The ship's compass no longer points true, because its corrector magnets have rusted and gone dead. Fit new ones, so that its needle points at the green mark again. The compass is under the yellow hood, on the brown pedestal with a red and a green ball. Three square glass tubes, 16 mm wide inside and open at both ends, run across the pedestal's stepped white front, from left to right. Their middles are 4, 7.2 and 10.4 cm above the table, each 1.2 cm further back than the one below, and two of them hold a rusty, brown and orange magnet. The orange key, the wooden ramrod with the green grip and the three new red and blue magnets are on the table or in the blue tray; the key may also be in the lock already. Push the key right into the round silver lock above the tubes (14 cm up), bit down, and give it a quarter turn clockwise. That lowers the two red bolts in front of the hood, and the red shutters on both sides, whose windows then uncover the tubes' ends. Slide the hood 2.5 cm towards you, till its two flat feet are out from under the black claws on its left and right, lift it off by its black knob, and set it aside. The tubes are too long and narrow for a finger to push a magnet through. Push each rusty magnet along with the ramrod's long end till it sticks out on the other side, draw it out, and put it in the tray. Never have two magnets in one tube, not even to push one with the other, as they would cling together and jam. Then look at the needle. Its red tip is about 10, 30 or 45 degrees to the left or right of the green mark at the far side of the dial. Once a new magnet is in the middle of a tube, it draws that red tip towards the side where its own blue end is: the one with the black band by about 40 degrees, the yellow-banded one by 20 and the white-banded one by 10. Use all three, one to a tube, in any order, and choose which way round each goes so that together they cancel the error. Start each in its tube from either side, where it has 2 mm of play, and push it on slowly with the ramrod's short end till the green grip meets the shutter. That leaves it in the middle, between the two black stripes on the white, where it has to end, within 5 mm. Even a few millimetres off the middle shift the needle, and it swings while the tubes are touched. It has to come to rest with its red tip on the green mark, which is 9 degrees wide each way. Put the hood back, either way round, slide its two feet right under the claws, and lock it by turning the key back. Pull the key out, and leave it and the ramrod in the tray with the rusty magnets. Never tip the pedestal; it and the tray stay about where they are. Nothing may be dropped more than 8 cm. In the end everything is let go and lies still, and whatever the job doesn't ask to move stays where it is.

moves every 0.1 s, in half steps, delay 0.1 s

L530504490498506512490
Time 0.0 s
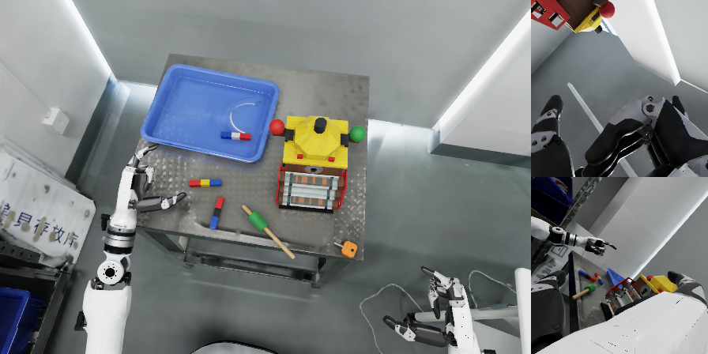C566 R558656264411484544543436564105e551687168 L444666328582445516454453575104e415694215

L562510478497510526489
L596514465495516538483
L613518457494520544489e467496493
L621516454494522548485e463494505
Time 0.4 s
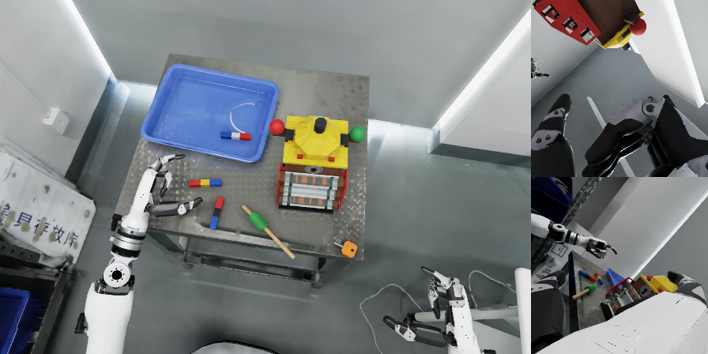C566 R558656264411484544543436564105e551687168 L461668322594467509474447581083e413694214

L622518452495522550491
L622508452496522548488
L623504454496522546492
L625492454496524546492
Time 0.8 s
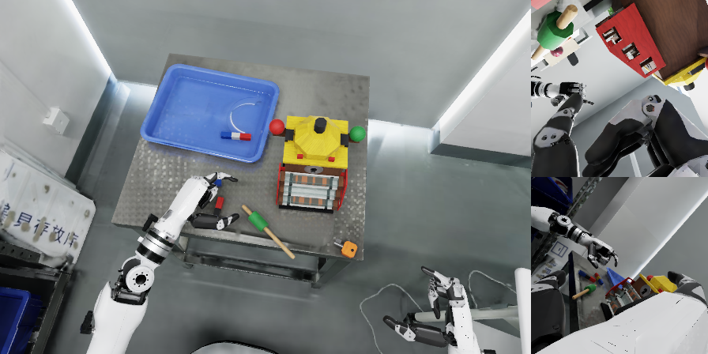C566 R558656264411484544543436564105e551687168 L485673313600503495506448585064e412693221

L625484456496524546500
L625468456498522546495
L627462457498522546500
L604466466501520534500e555448618
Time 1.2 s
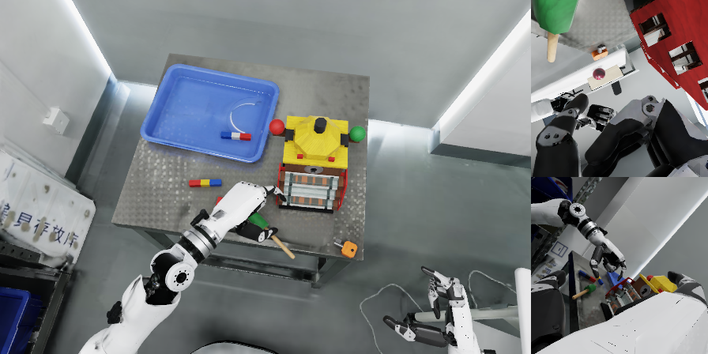C566 R558656264411484544543436564105e551687168 L507673305593533481532459586057e418690236

L580478477503516525500e544452589
L563496482501512524500
L565496481499512524500
L584518473498514532500
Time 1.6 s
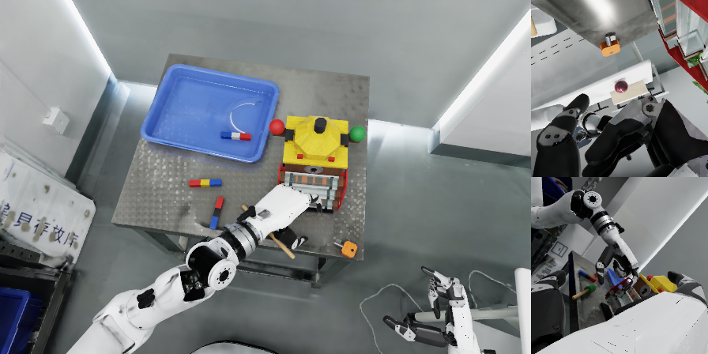C566 R558656264411484544543436564105e551687168 L522671300582550471548468582056e429680253

L602540465497516540500
L596548465497516536500
L578544474498514528500
L544548486500508516500
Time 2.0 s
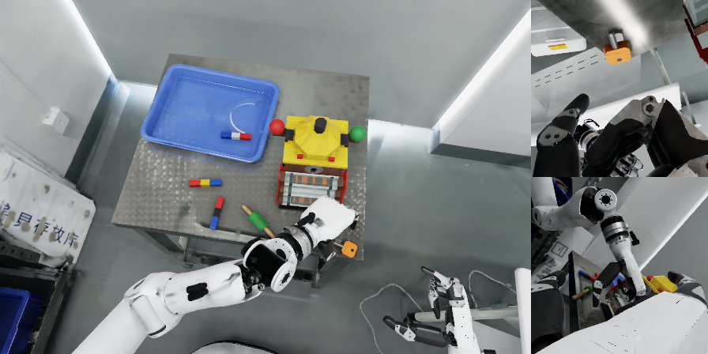C566 R558656264411484544543436564105e551687168 L540679294564567462562485577056e444671260

L519546493499504506500
L502532498
L501516496e495500503
Le495496507
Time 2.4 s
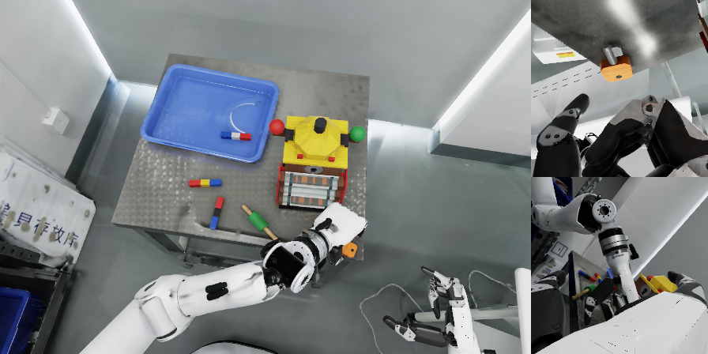C566 R558656264411484544543436564105e551687168 L544686292560570460565488575056e448670259

hold
hold
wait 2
L500506502500502500500
L502512502500504500500
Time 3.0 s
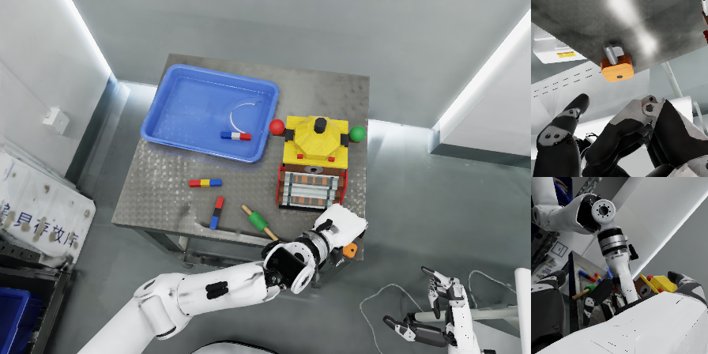C566 R558656264411484544543436564105e551687168 L544687292559570460565488575056e448670259

L500510500
L500512500500502500500
L502514500500504500500e488494511
L500512500e488492515
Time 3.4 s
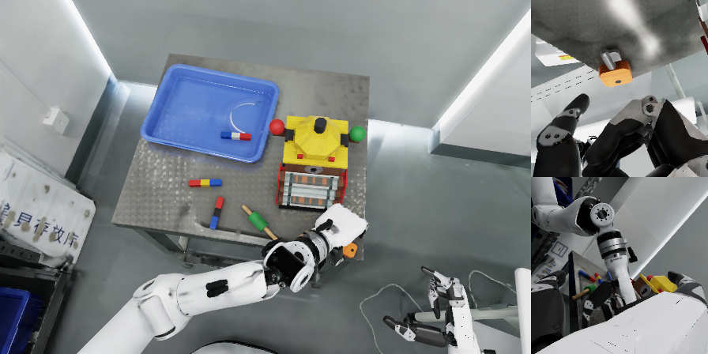C566 R558656264411484544543436564105e551687168 L545689292558570458567488573056e447670260

L497510504
L500512502
L498514498
L498516498
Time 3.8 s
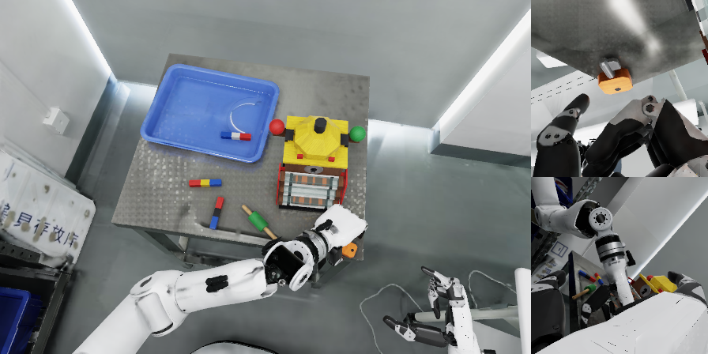C566 R558656264411484544543436564105e551687168 L544691293558570459567487573056e446670261

L500516498
L500514498e493496507
L501514496e491494509
L498514502
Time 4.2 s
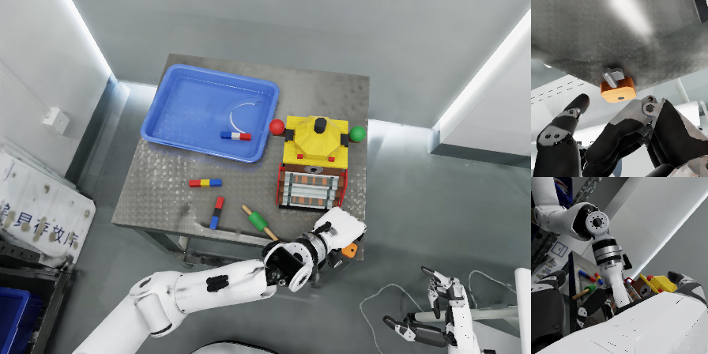C566 R558656264411484544543436564105e551687168 L545694292558570458567488573056e445670260

L498512500
L498514498
L500516498
L500516498
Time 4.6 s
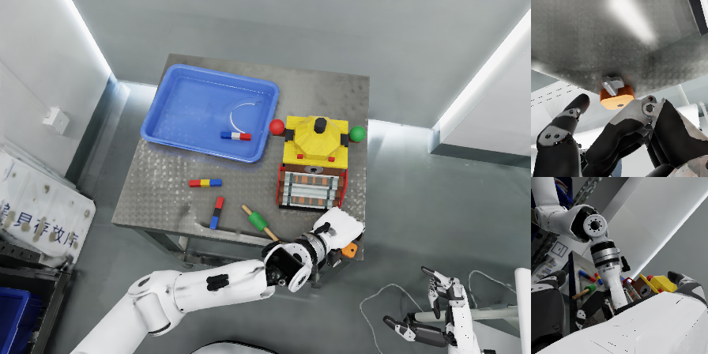C566 R558656264411484544543436564105e551687168 L544695293558570459567487573056e444670261

L501510496
L501504496e495496505
L501502496e495496505
hold
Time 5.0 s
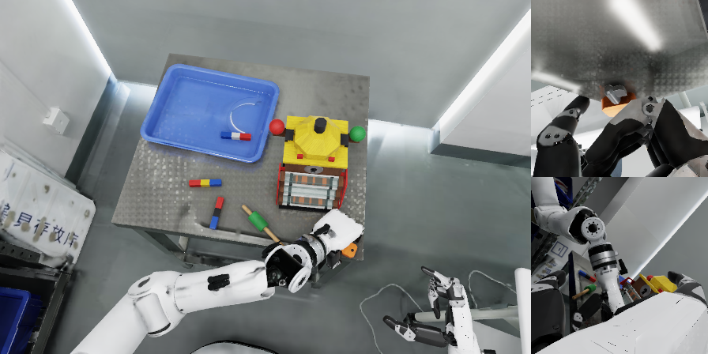C566 R558656264411484544543436564105e551687168 L545697292558570458567488573056e444670261

hold
hold
hold
L500500498500500500460
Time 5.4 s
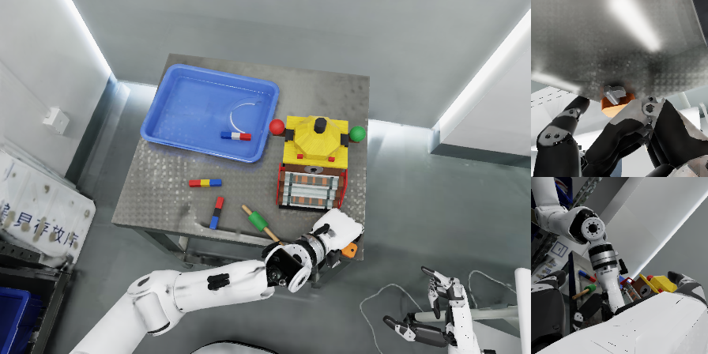C566 R558656264411484544543436564105e551687168 L544697292558570458567488573056e444670261

L500500500500500500460
L501496508502500498472
L499496510502498498476
L499498510502498500476
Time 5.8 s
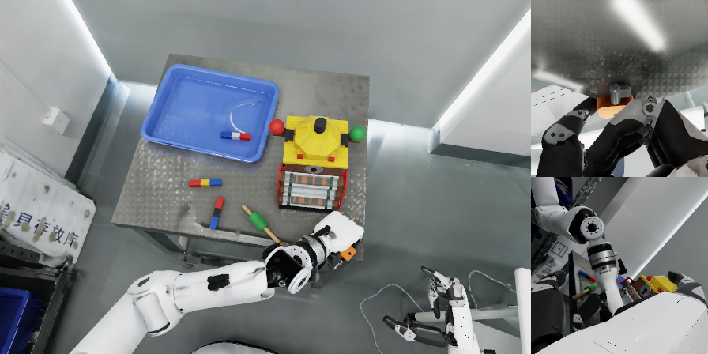C566 R558656264411484544543436564105e551687168 L545697291557570457569489572030e444670261

L497498510502498500476
L497498510
L499498510
L499498510
L497498510
L497498510
L499498510
L499498510
L497498510
L497468510
L495436509504500499490
R482506514490500513478 L474422513524510485490
R464510527480502526478e434520507 L451432518544518476490
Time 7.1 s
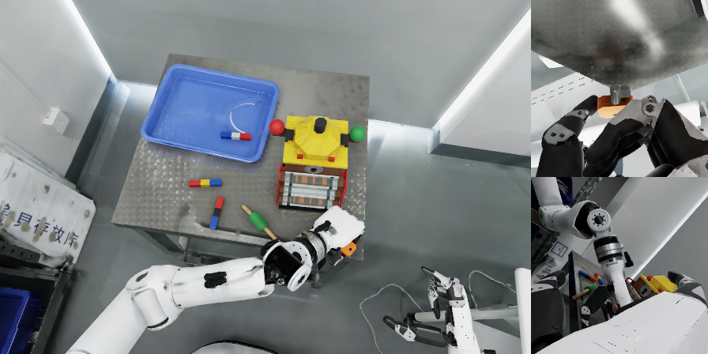C566 R558656265412484544544438565100e549688168 L544689292558570459569484571030e441669263

R442518541471502538469e411522500 L433456521548518474490
R431516549467504548480 L433462517548518474490
R427518551465502550474 L431466517548520474490
R429518549465504550483 L431466519546520474490
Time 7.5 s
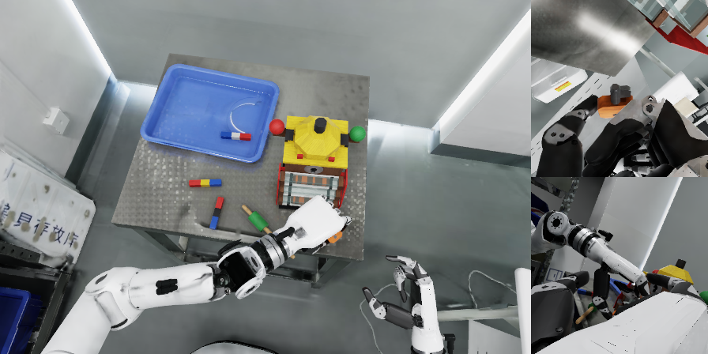C566 R545660276420469551559472576052e535691167 L531676297569569478570444545030e419673262

R429518549465504552486e452498485 L431466521546518474490
R429518549465504552495e465498489 L433466521548518474490
R433522547461502547495 L437470520545518478490
R433516549463502547500 L438474522541516479490
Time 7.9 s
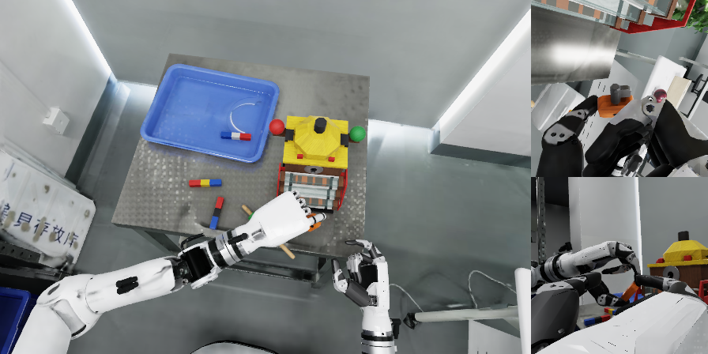C566 R530665286434459563563517576036e524691167 L518667301580559490560421511030e401672258

R439506548472504543500e453506534 L453480518530512484490
R445502545477504537500e467504536 L466490516522508489490
R458496539485502520500 L485496506511504495490
R465484536497500510500 L495502503
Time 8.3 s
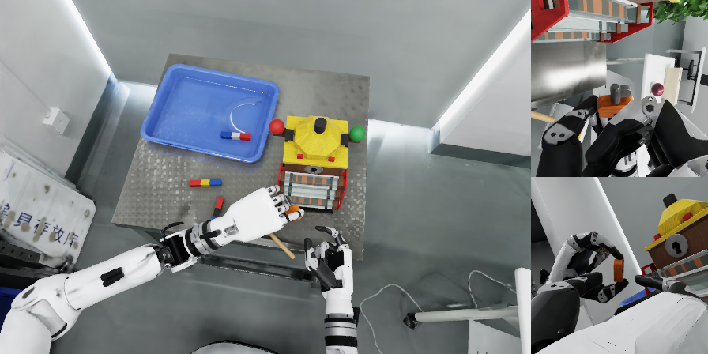C566 R519668295446457572557545569034e517692173 L511663303585553494553415493029e394670257

R483486522e507506523
R493494509e517504508
hold
hold
